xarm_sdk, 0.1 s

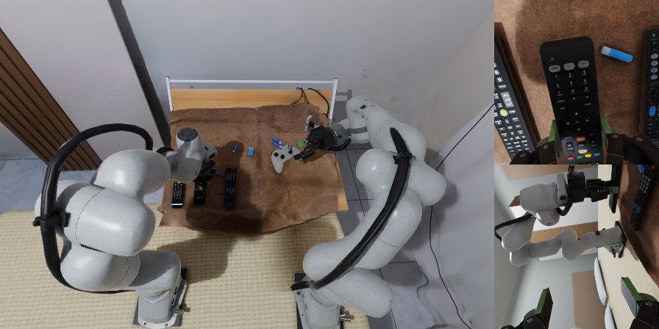R 474 -196 210, -50 87 0, 0 0 -100, 88. L 400 193 56, -1 0 -100, 4 -100 0, 51. Camera -121 -5 1112, 51 0 -86, 4 -100 2
right.set_servo_cartesian([473.8, -196.4, 209.8, -90.0, -0.1, 29.9])
right.set_gripper_position(850)
left.set_servo_cartesian([400.5, 193.1, 55.8, 179.8, 0.6, 2.3])
left.set_gripper_position(495)

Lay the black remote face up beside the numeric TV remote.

right.set_servo_cartesian([473.7, -196.4, 209.9, -89.9, -0.1, 29.9])
left.set_servo_cartesian([401.2, 193.2, 46.1, 179.9, 0.4, 2.0])
left.set_gripper_position(106)
